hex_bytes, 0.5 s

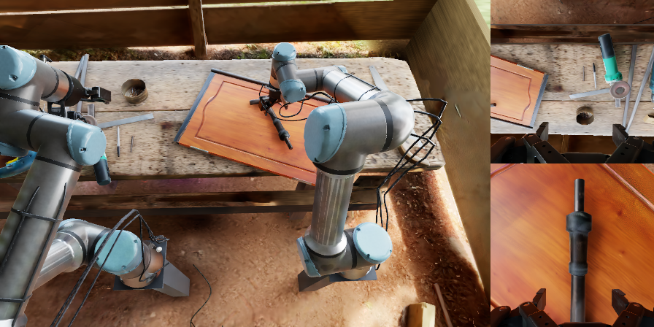R 140 993 785, 0 100 0, -93 0 -37, 88. L -420 655 549, -2 87 49, -100 0 -3, 88. Camera 1074, 1 88 47, 100 -1 0

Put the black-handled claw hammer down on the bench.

7F780591880280C80067A800800800800800800000
